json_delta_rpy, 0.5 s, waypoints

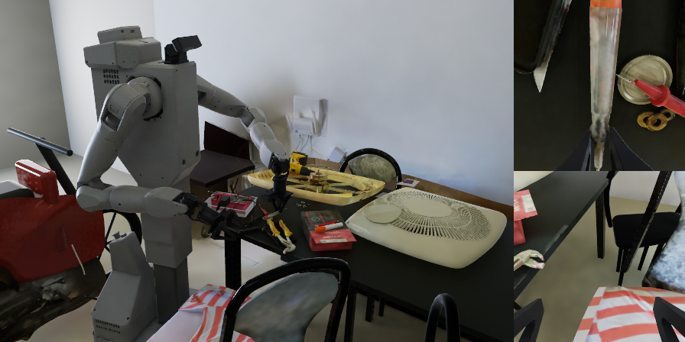R 438 -248 138, 92 -1 -39, -2 -100 -2, 89. L 472 175 45, -1 1 -100, -92 39 1, 14. Camera 978 -1608 907, -31 89 -34, 95 33 0

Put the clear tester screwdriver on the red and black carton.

{"right": {"position": {"x": 2.0, "y": 0.7, "z": 1.0}}, "left": {"position": {"x": 82.9, "y": -21.4, "z": 75.7}, "rotation": {"roll": 0.1, "pitch": -0.6, "yaw": -8.9}, "grip": 0.00}}
